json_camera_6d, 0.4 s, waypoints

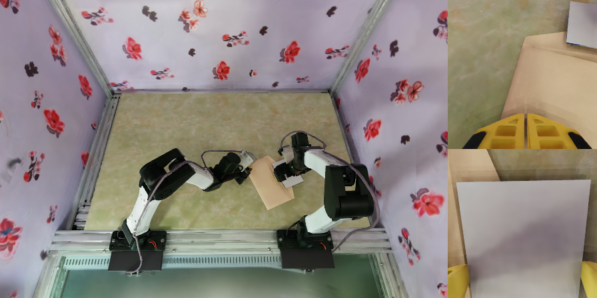R 274 98 1039, -5 33 94, 92 -35 18, 84. L 106 76 1053, 68 -15 72, 59 69 -41, 0. Camera 960, 0 -51 -86
{"right": {"position": [0.274, 0.098, 1.039], "rotation": [-0.390, -0.876, 0.283, 0.919, -0.352, 0.175], "gripper": 0.084}, "left": {"position": [0.106, 0.076, 1.053], "rotation": [0.434, -0.705, -0.560, 0.590, 0.693, -0.414], "gripper": 0.000}}

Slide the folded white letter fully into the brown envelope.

{"right": {"position": [0.272, 0.099, 1.040], "rotation": [-0.412, -0.868, 0.278, 0.909, -0.372, 0.186], "gripper": 0.081}, "left": {"position": [0.105, 0.083, 1.058], "rotation": [0.447, -0.708, -0.547, 0.590, 0.693, -0.415], "gripper": 0.000}}
